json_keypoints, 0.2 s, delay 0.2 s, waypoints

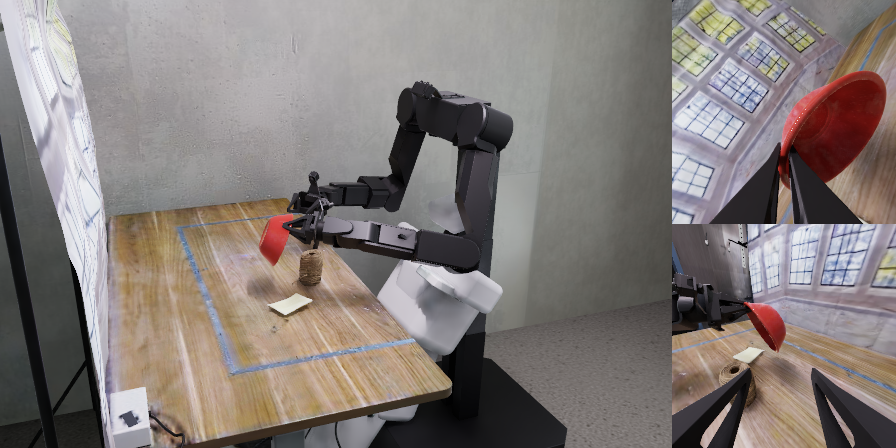R 462 -107 186, 76 64 -2, 64 -76 4, 67. L 560 102 219, 86 -51 6, -25 -52 -81, 8. Camera 996 1682 824, -33 -88 -34, -94 35 0
{"right": {"points": [370.0, -184.1, 188.5, 433.8, -73.7, 184.1, 489.8, -139.9, 187.7]}, "left": {"points": [456.7, 163.4, 211.4, 556.1, 94.8, 207.3, 563.3, 109.7, 230.4]}}

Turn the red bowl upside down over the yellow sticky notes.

{"right": {"points": [370.5, -212.0, 216.2, 409.6, -92.7, 178.9, 487.4, -163.0, 183.2]}, "left": {"points": [474.5, 201.7, 162.0, 570.0, 128.5, 167.1, 572.3, 135.6, 185.7]}}
